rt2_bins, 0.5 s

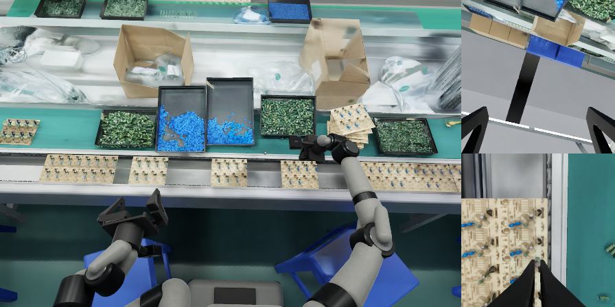R 572 -227 39, 2 37 -93, 100 0 2, 5. L 277 255 380, 93 3 -37, -15 94 -30, 89. Camera 42 46 1064, 47 0 -88, 3 -100 2

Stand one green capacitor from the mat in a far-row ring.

0 127 128 120 128 128 128 255 128 128 128 128 128 128 2
